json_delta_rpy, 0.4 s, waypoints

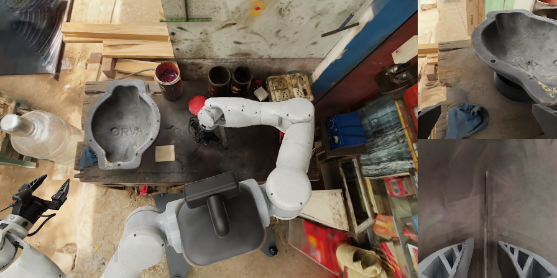R 318 -35 15, -19 23 -95, 77 64 0, 19. L 248 512 278, 73 -39 -56, -47 -89 1, 80. Camera 42 12 1095, 25 -7 -97, -27 -96 0

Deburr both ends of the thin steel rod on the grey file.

{"right": {"position": {"x": -1.3, "y": -2.6, "z": 41.9}, "rotation": {"roll": 5.5, "pitch": -1.3, "yaw": -0.2}, "grip": 0.52}}
